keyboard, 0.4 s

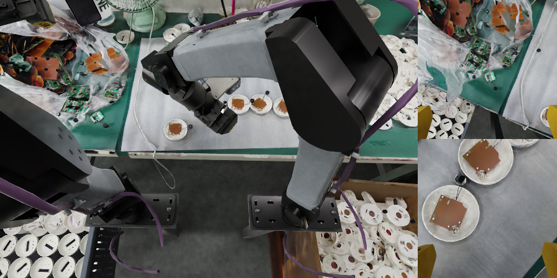R 17 491 324, 36 89 28, 70 -6 -71, 84. L -327 246 329, -17 88 45, 92 -1 38, 93. Camera 768, 0 89 45, 100 0 0

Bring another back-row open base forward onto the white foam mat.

R> d38 r1 w27 i3 q2 l3 x1
